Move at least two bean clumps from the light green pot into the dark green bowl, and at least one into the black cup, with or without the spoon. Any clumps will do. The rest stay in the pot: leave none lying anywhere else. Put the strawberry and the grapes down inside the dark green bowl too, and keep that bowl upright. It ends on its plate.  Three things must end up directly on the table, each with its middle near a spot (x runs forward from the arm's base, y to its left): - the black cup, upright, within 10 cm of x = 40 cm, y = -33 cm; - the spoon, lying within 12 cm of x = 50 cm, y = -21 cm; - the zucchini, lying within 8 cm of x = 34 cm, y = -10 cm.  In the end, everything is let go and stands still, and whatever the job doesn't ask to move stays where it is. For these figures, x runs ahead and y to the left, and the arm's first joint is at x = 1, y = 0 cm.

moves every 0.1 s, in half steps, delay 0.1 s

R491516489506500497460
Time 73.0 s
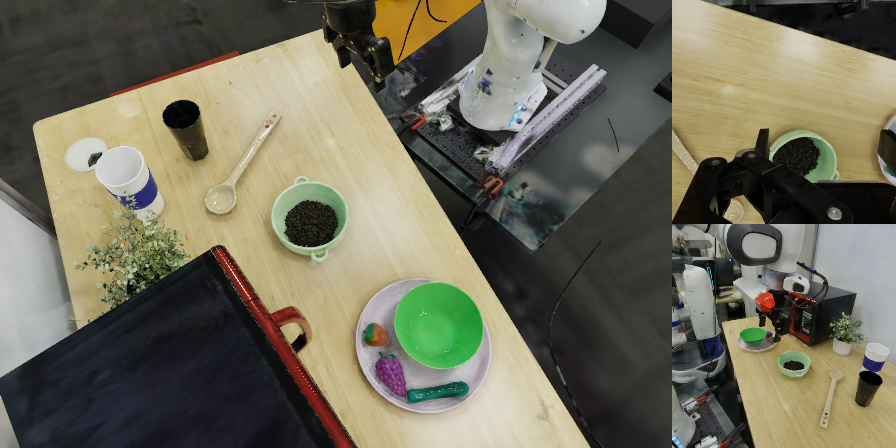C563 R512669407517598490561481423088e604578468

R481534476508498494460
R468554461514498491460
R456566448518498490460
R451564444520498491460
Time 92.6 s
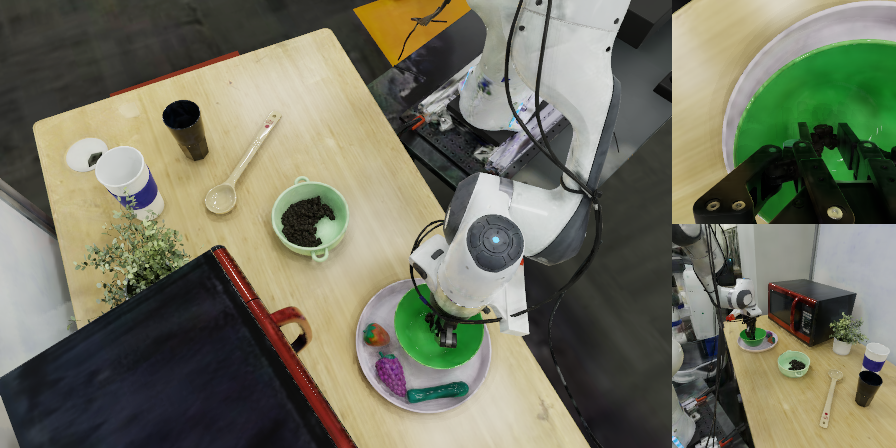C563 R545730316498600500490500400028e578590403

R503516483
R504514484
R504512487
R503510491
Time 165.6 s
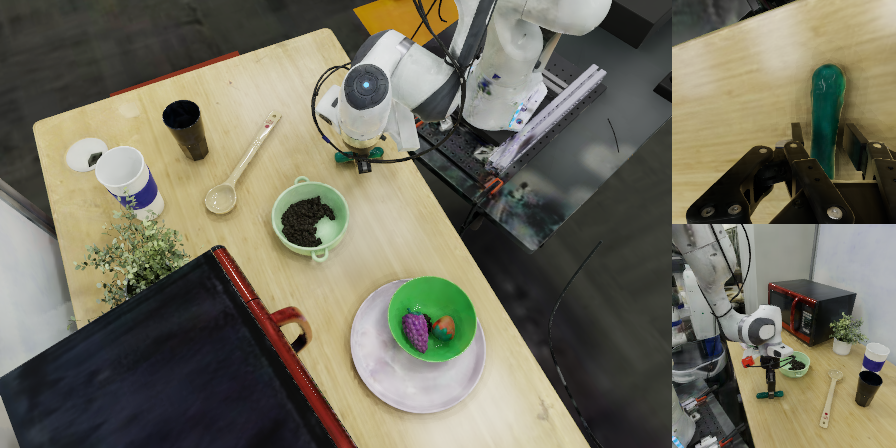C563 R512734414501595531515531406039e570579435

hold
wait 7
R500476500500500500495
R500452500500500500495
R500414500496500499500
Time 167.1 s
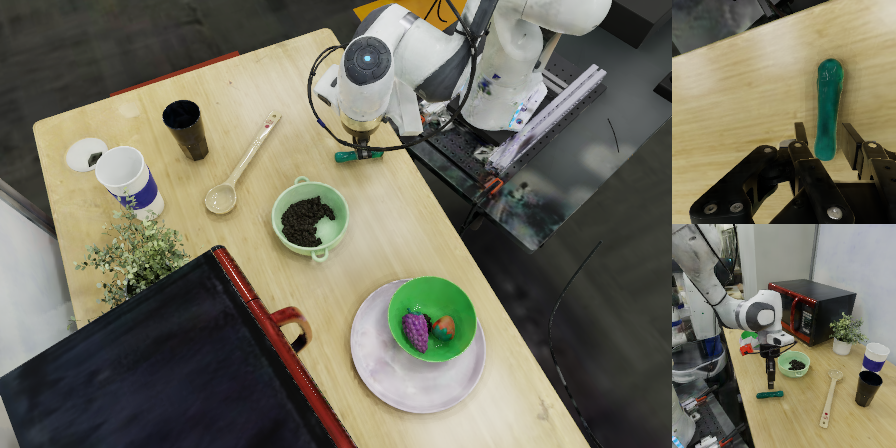C563 R511717412500596528514528405034e579576450

R470434442483492497500
R470466440486494495500
R465488427489494492500
R459502416489492492500
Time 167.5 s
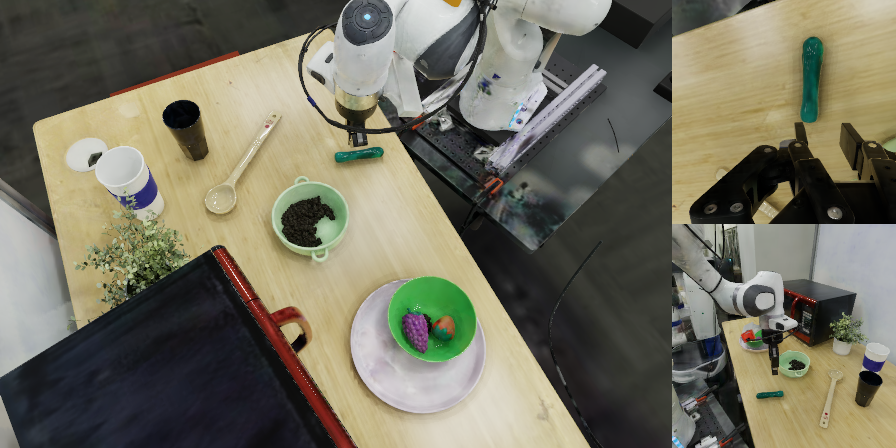C563 R507708407498598520515520403034e584576457

R449510403487492493500
R457516421491494494500
R451518421491494494500
R448520416490492496500
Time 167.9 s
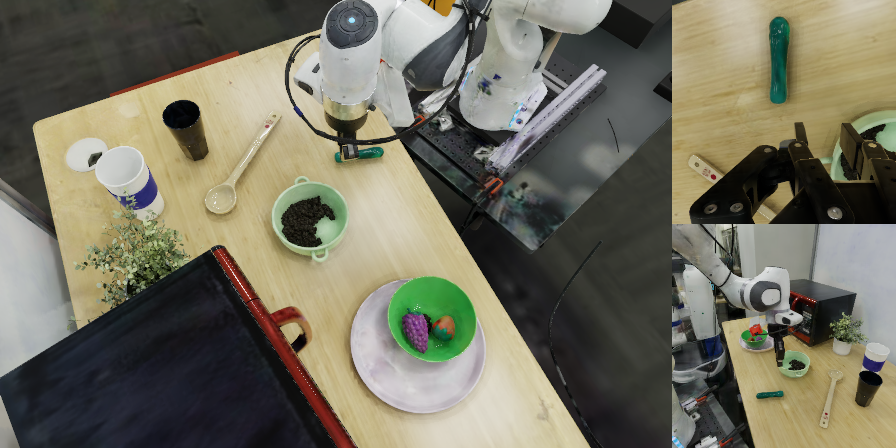C563 R502707396499599514516514402034e580576451

R441518403487492496500
R451516424490494496500
R451524427491494497500
R454530430490494499500
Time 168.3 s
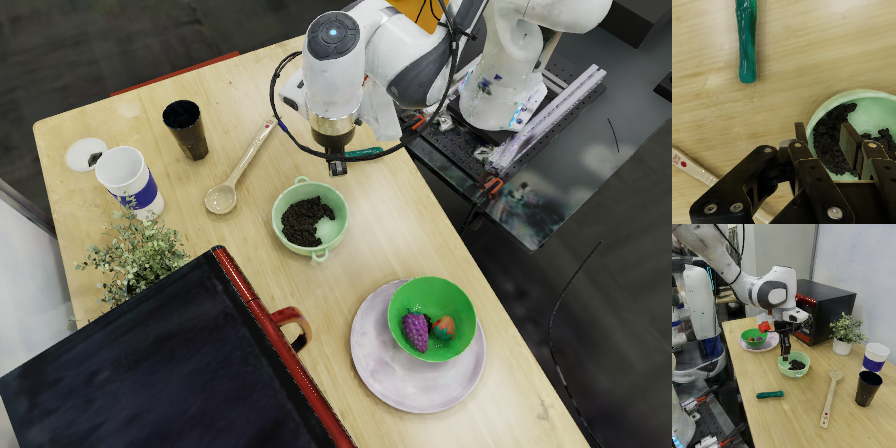C563 R497707387499600509518509402034e576577443

R455532428489492497500
R458530434490492499500
R463528444493494499500
R468528449493494499500
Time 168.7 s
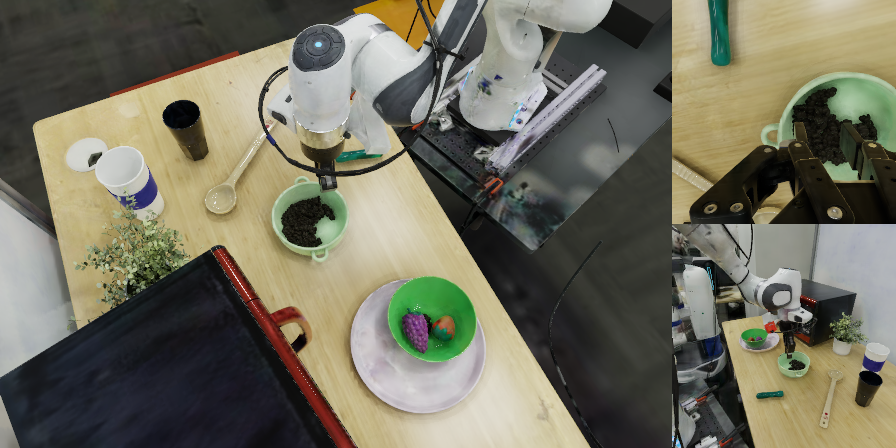C563 R493709380500600505519505402034e573578437

R473528456493494499500
R475526459494494500500
R477526463494494500500
R477524463494496500500
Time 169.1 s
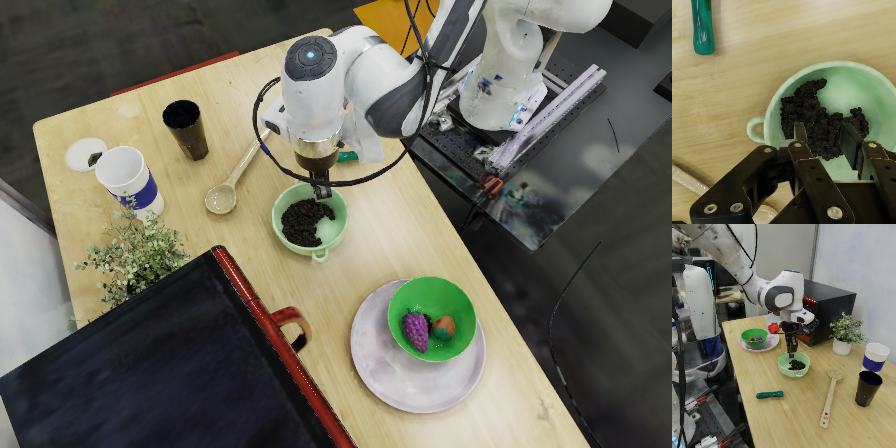C563 R491711377500600504520504402034e571579433

R477524463494496500500
R478524465494496500500
R480522469494494500500
R483520475496494499500
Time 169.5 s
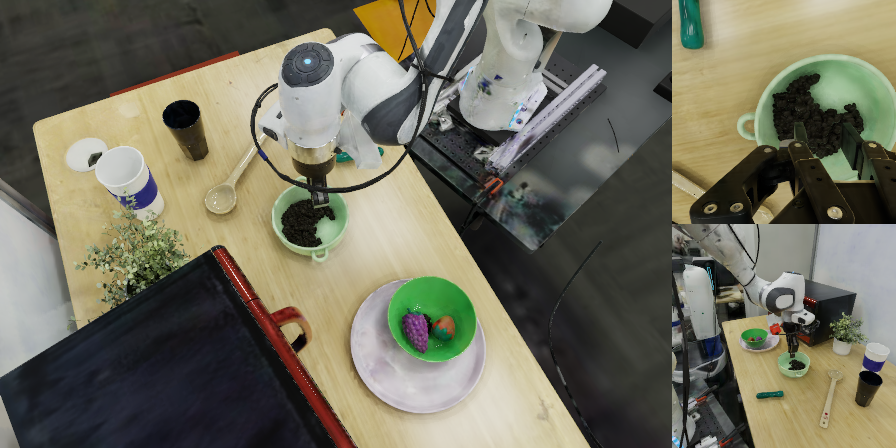C563 R490713374500600502520502402034e570580430

R484516479496496499500
R486514480
R486512480
R487512482
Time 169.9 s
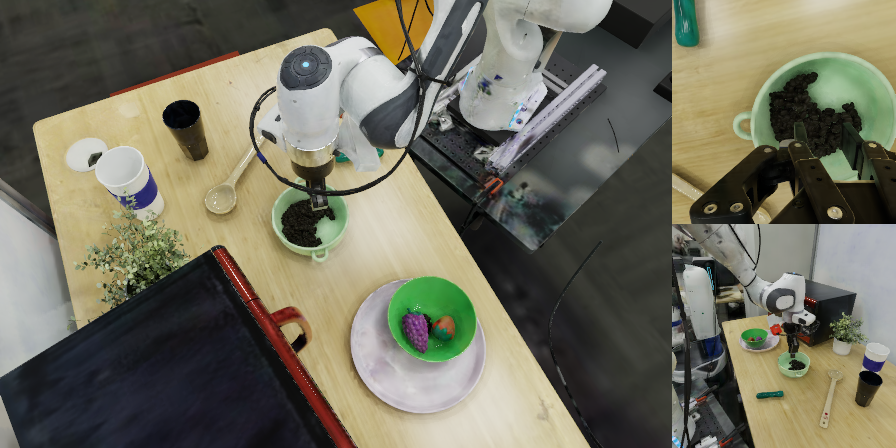C563 R489713373500600502520502402034e569581429

R487512485
R490510490
R494508494
R499502496
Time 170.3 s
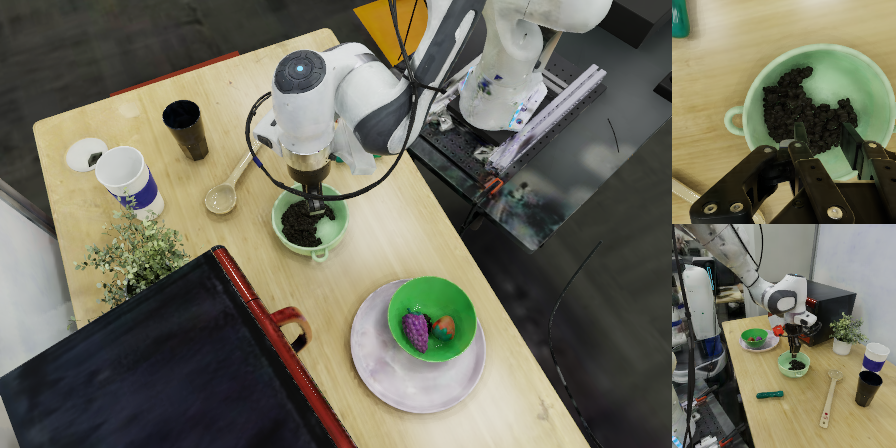C563 R488715372500600501521501402034e568581427

hold
R504496499
R503496500
R504496501
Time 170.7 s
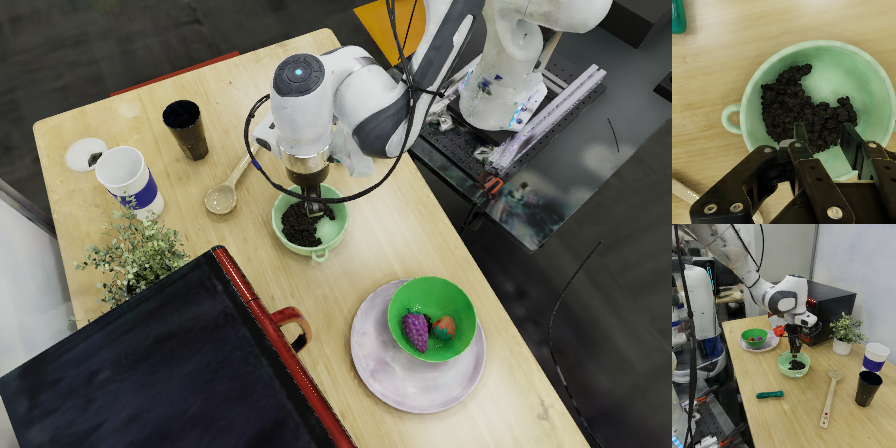C563 R487715371500600501522501402034e568582426

R503496503
R503496503
R503496503
R503496503
R503496503
R503498503
R503498503
R504500504
R504500504
R504502504
R503500503
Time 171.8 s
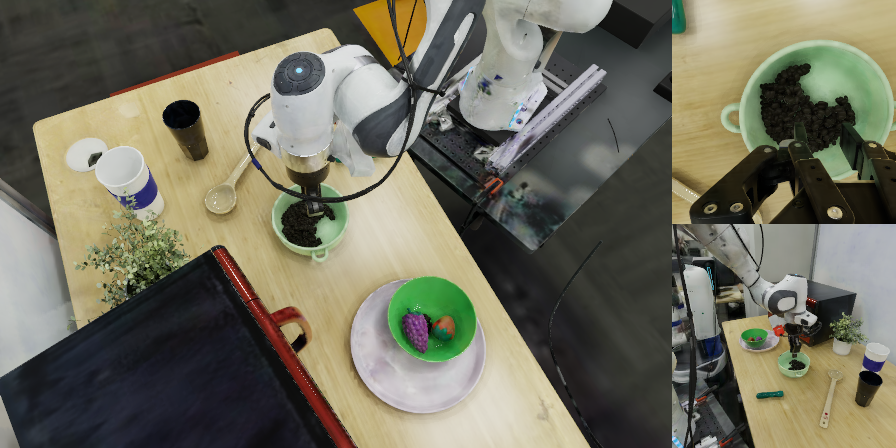C563 R488715371500600500522500402034e568582426

hold
hold
hold
R510518501500500500465
R518534501500500500465
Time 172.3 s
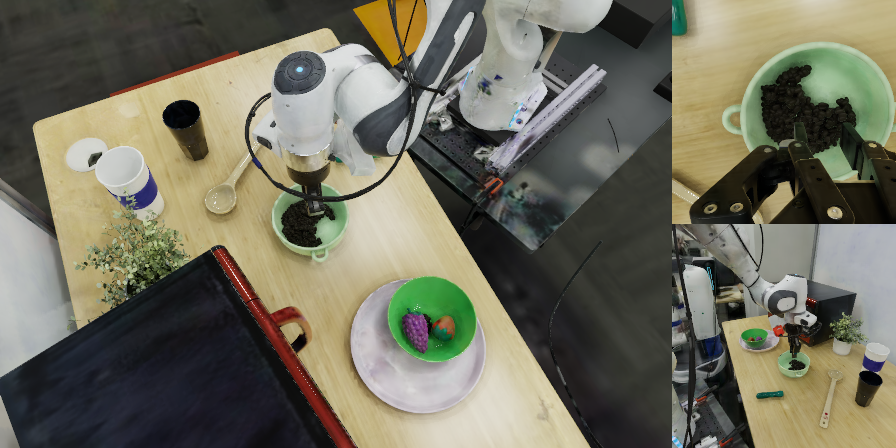C563 R488715371500600500521500402033e568582426

R528556500500500500468
R531568497500500503479
R525568497500498503488
R515566493
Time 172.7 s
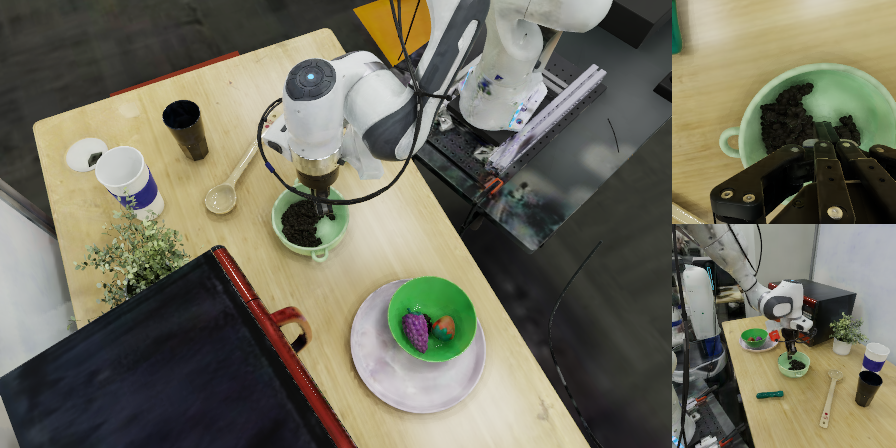C563 R493722373501600500521500402000e568582425

R506558491
R499552493
R496546493
R493540493
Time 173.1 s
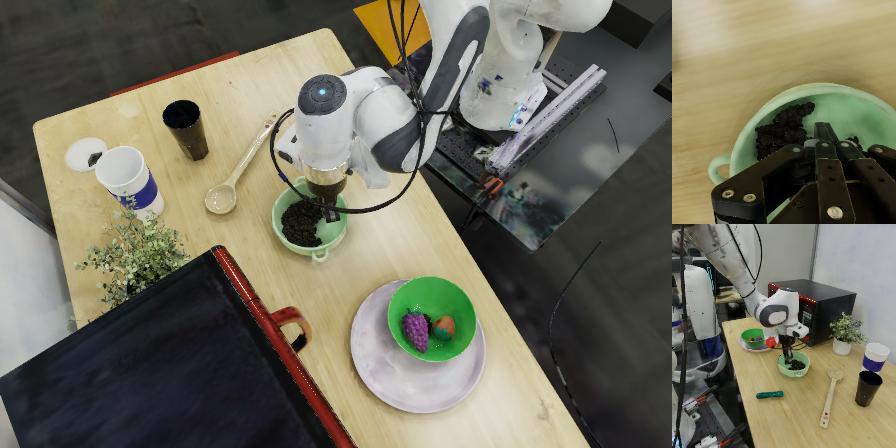C563 R495728373500600500521500402000e566584421

R493536493
R491534494
R490534493
R490534493
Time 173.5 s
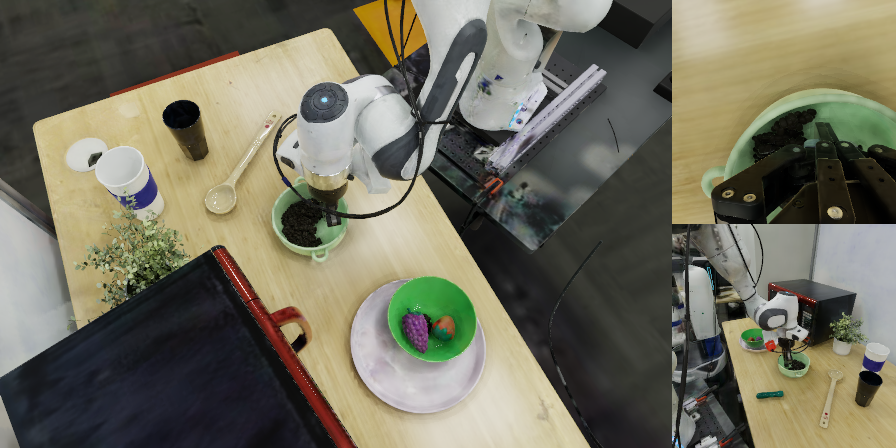C563 R496731372500600500521500402000e566585419

R489530494
R489524494
R487520496
R489516494
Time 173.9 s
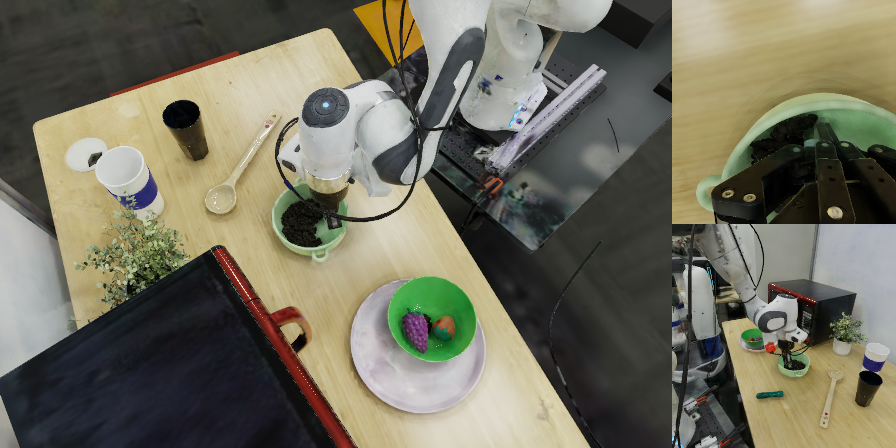C563 R496733372500600501521501402000e565586417

R487514493
R487514493
R489514494
R489512494
R490510496
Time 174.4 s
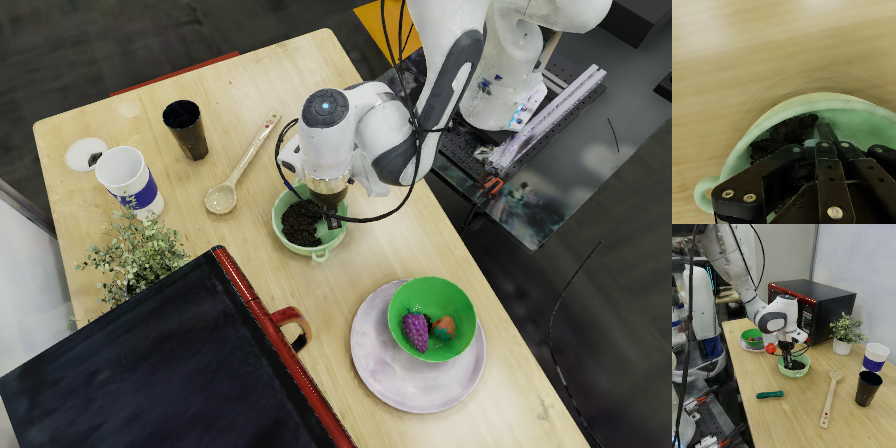C563 R495734372500600500521500402000e564586417

R491506494
R496502496
hold
hold
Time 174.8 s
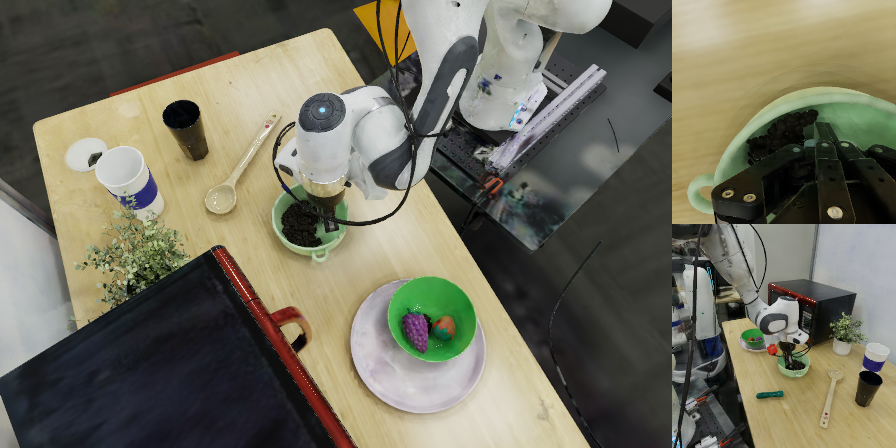C563 R494736372500600500522500402000e563587416

R503496500
R501496501
R501496501
R503496500
R503496500
R501496501
R501498501
R503498500
R501496501500500500535
R501496501500500500535
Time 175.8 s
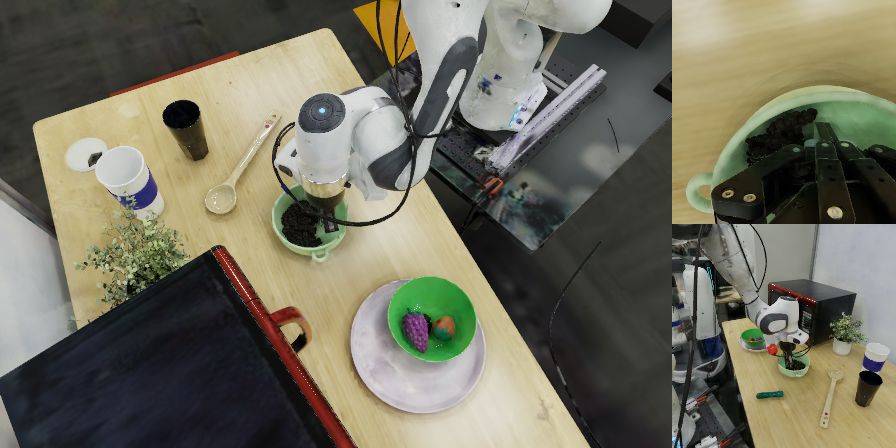C563 R494736372500600500522500402001e563588415

R499498501500500500532
R497500500500500500523
R490500499500500500513
R482500499
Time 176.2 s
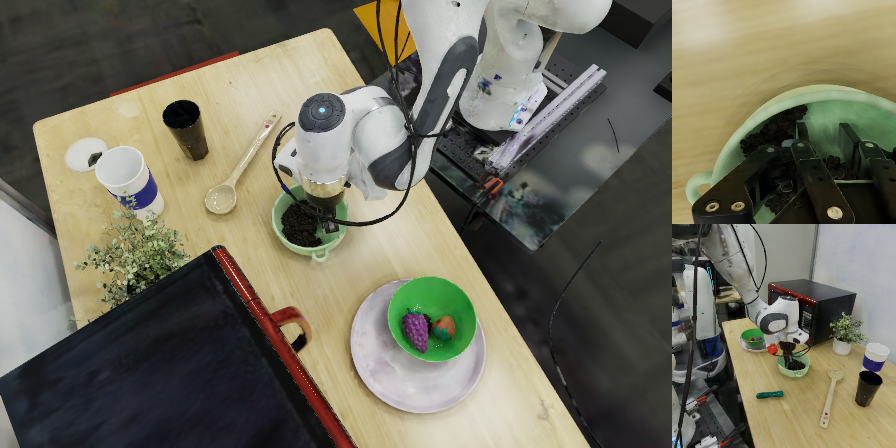C563 R494735371500600500522500402033e563587416

R475502497
R470504496
R477508497
R477512497
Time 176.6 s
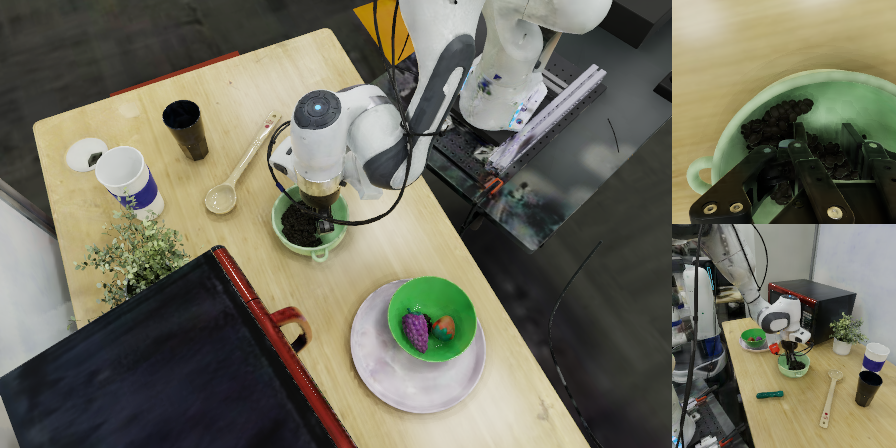C563 R490734371498600499522499402035e562588416

R480514497
R480514497
R479514496
R479514496
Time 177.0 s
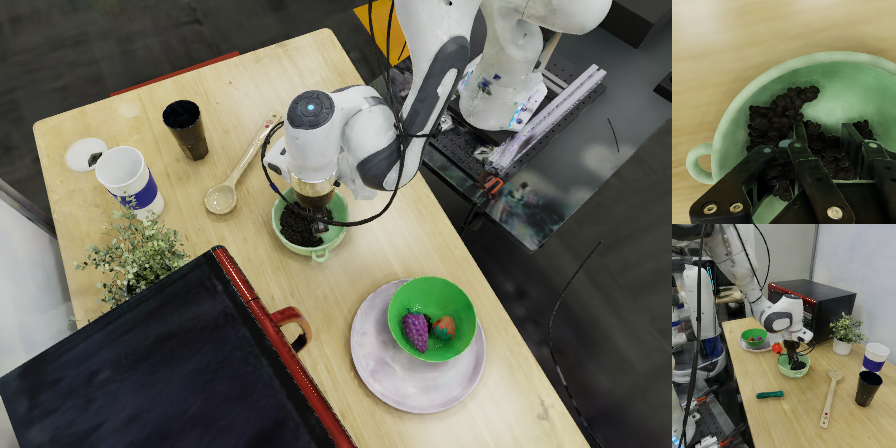C563 R488734370498600499522499402035e561588415

R479514496
R484514496
R489514497
R493514499
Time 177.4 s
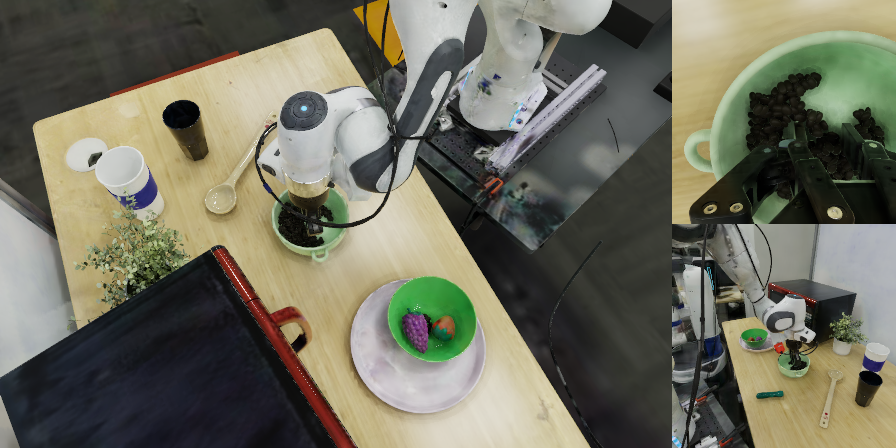C563 R486734370498600499522499402035e561589414

R496514499
R497514500
R497512500
R499510499
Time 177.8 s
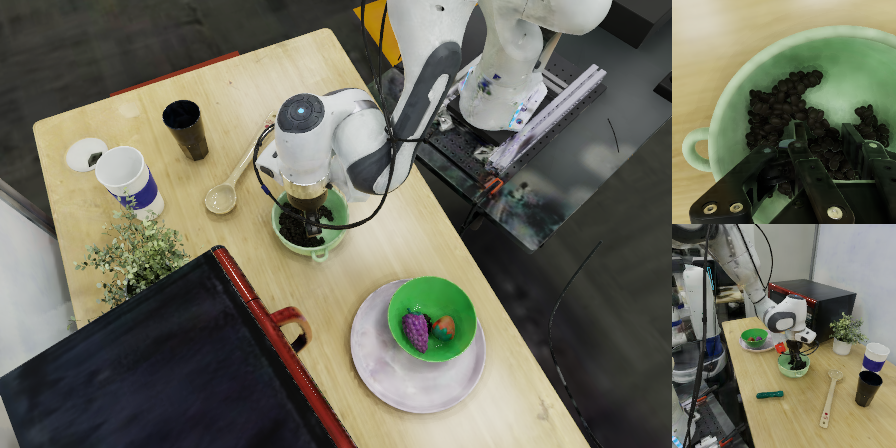C563 R486735370499600500522500402035e560590414

R499504499
hold
hold
hold
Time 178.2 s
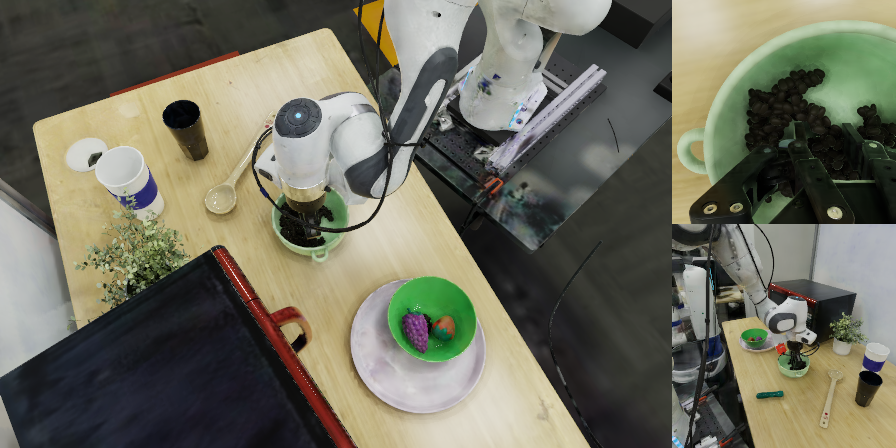C563 R485736370500600500522500402035e559591413

hold
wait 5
R501498501500500500465
R501498501500500500465
R501498501500500500468
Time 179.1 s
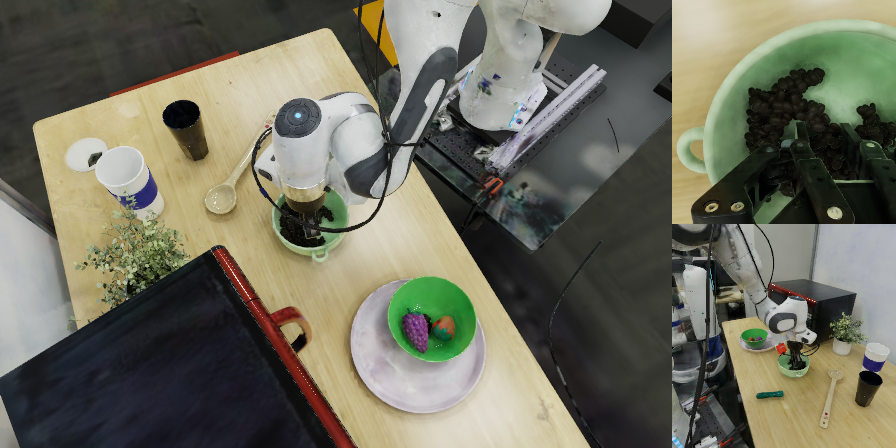C563 R485736370500600500522500402022e559591413

R501498501500500500478
R501498501500500500483
R503498500500500500483
R501498501500500500483
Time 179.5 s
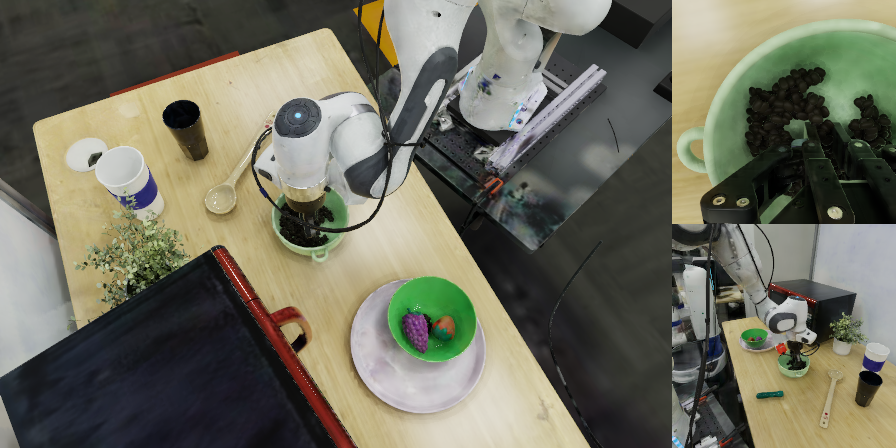C563 R485736370500600500522500402017e559590413

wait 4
R503472503
R503444503
R500402503
R500372506
R501396504
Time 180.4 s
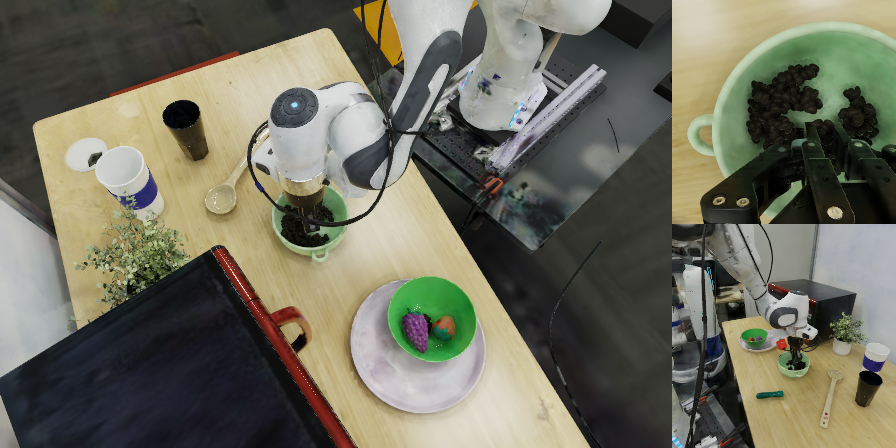C563 R485728369501600499523499403017e561588417

R504434504
R506476503504504501490
R506504506506504503490
R503512506509504503490
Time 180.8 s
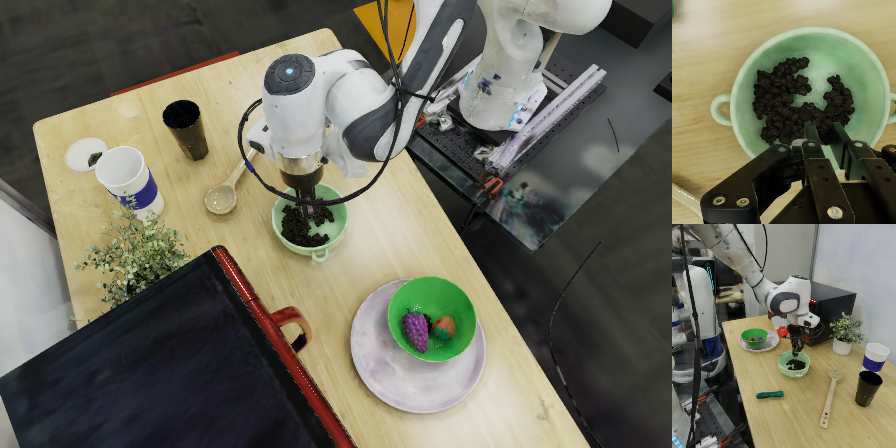C563 R485716369501600497523497403017e566583424

R499512504507504504490
R494508500506504503490
R493506499
R490504499
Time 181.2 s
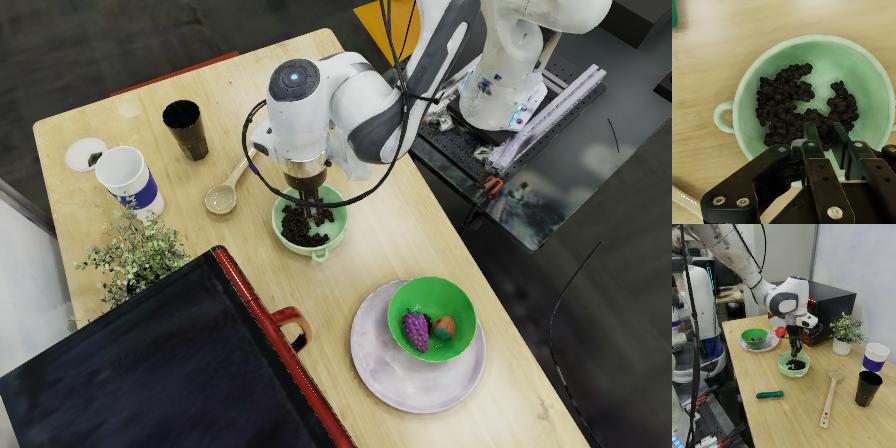C563 R487717370501600500522500402017e566583424

R490502499
R490500496
R491498494
R493498496
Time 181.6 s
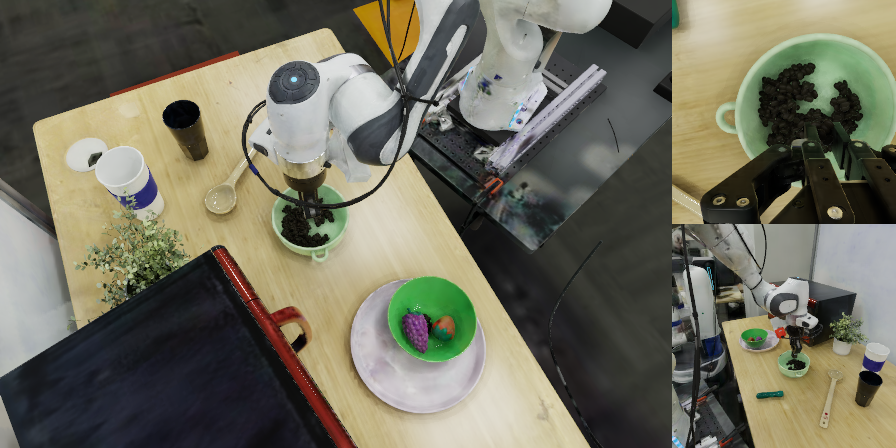C563 R486718370501600501521501402017e566583423

R497500497
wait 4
R487482510
R475464520
R454434539
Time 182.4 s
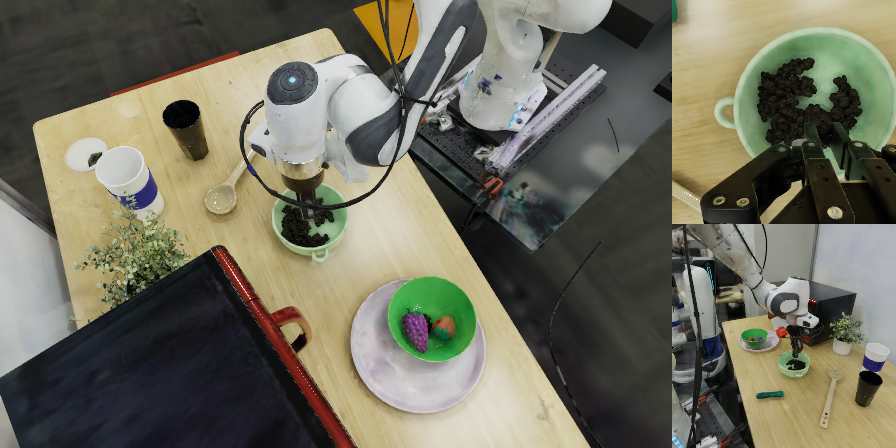C563 R484717370499600501521501402017e566583424

R443410553
R429396570
R422392580499496496490
R425414580499494496490
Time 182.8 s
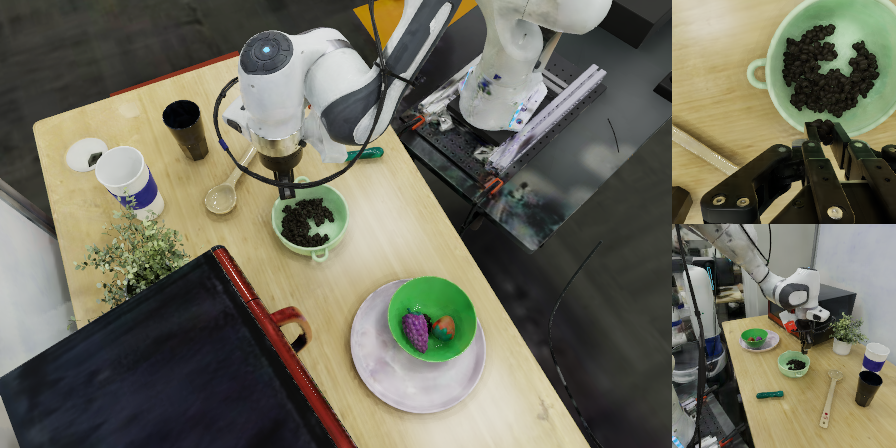C563 R474707376498600501519502402017e565582426

R432436573499494496490
R439456566500492494490
R461474543500492494490
R457488542499494493490
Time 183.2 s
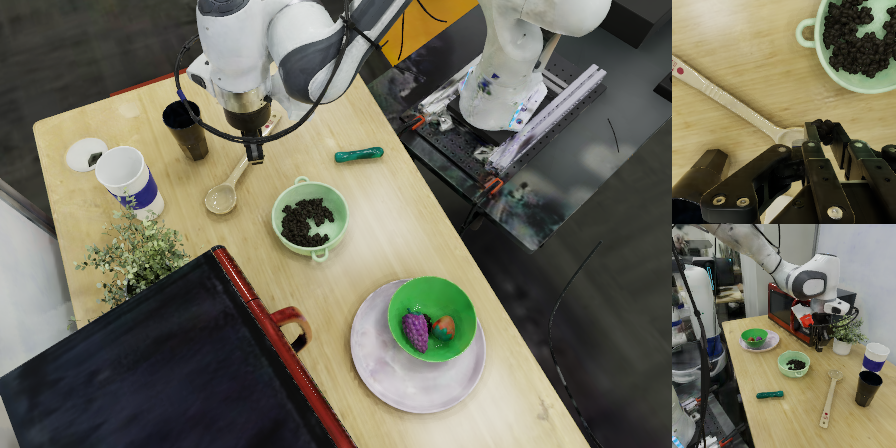C563 R462696388497600501519501402017e564582430

R450496543499494493490
R437500550499494493490
R450502537496494493490
R445502539496496493490
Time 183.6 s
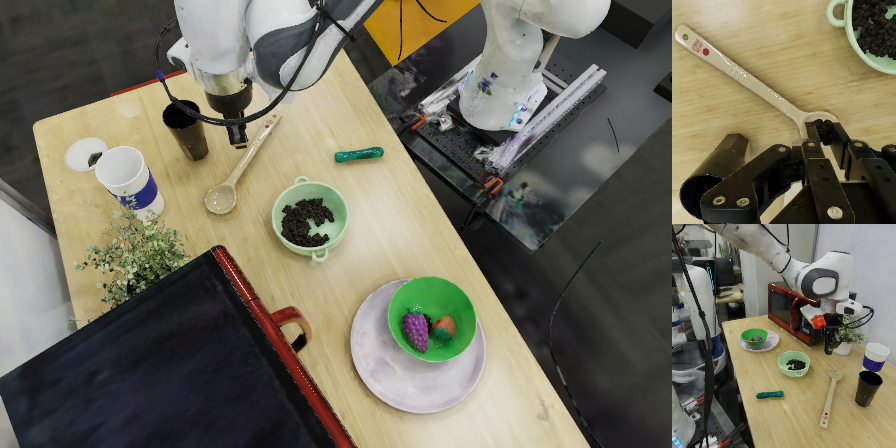C563 R452695396497600502520503402017e560583429

R442502539496496493490
R434500545496494493490
R449500535496494493490
R445502536494494492490
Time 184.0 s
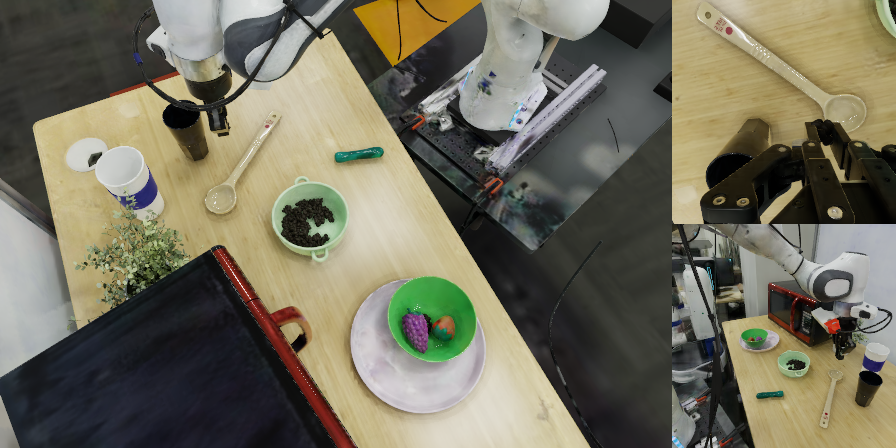C563 R445695403497600503520504402017e556586427

R441502537493496493490
R431500545493496493490
R447502535494496494490
R445502533494494494490
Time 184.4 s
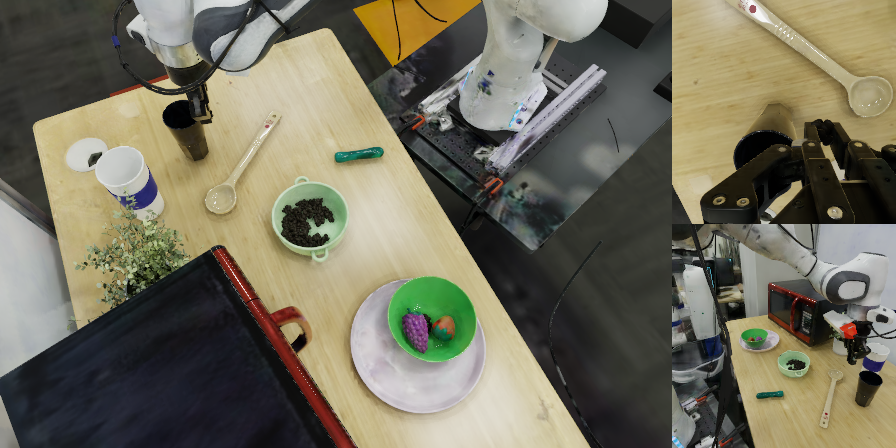C563 R436695410497600503519504402017e550590426

R449502529493494493490
R449500526491494494490
R454500525491494494490
R465502516491494494490
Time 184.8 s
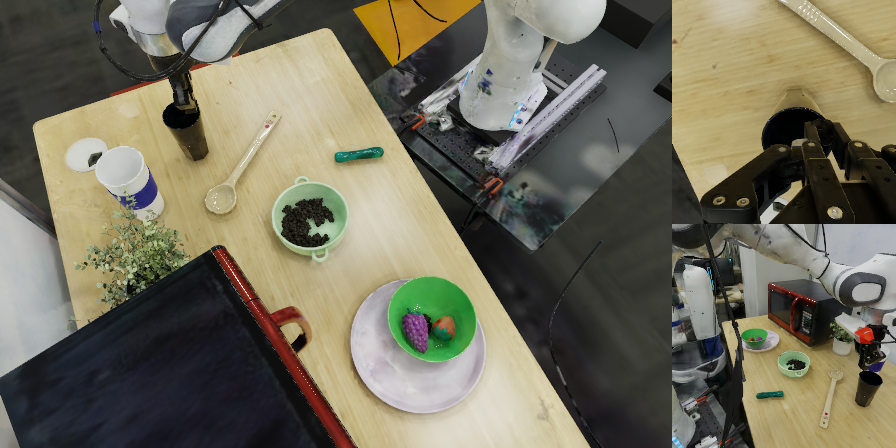C563 R427695417497600504519504402017e544594425

R472502509491494494490
R477500503491494494490
R480500500491494494490
R483500500491496494490
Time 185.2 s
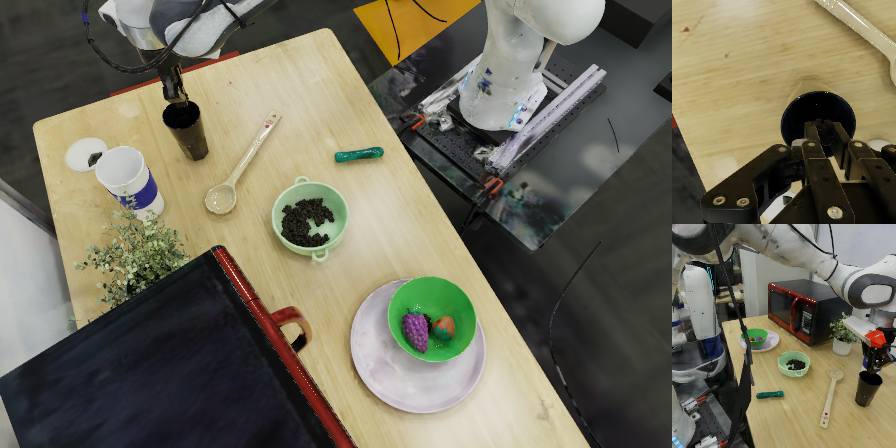C563 R423695420498600505520505402017e540597425

R484500502489496494490
R484500502489494494490
R486500503489494494490
R490500499489494494490
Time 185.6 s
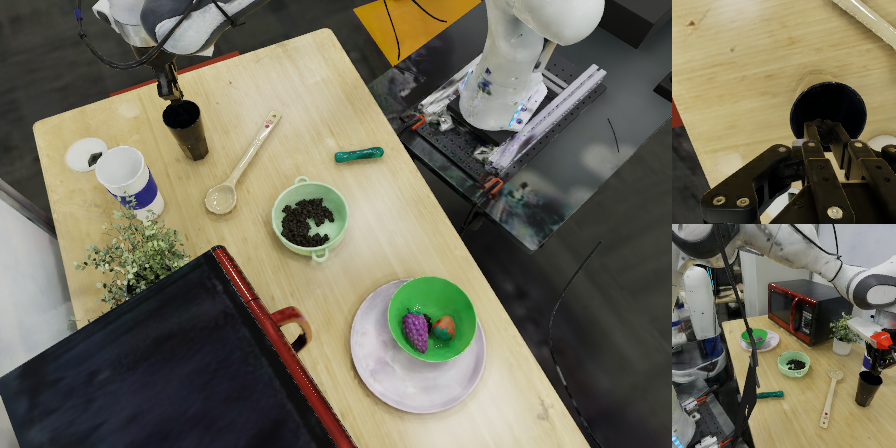C563 R421695422498600505519505402017e538598425

R494500492490494496490
R498500487490494496490
R503500486489494494490
R504498487489496494490
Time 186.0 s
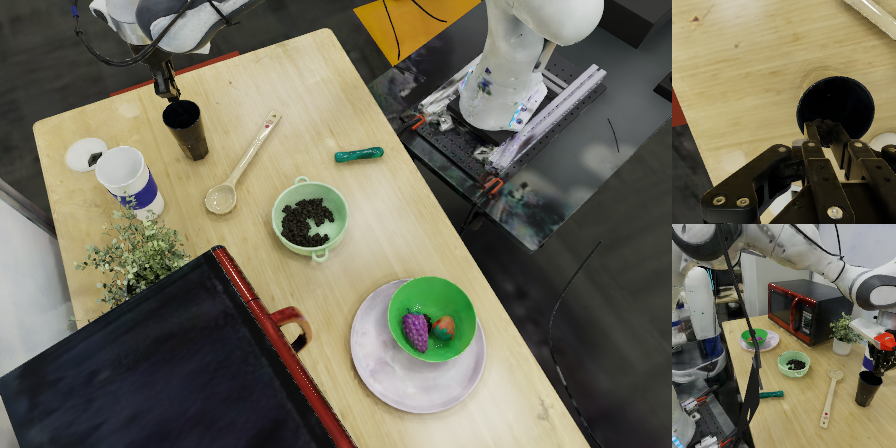C563 R419696423498600505520505402017e537599425

R503498489489496494490
R501498493491496497490
R501498496494496497490
hold
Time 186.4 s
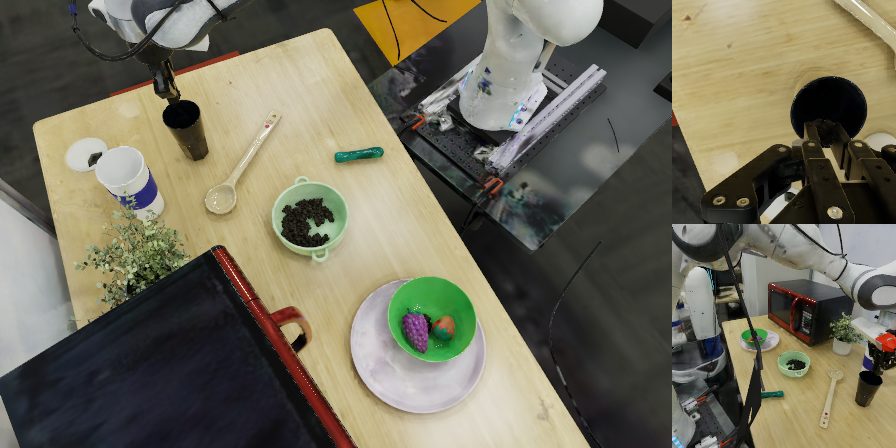C563 R420695422500600501522501402017e537600426

R501500496
hold
hold
hold
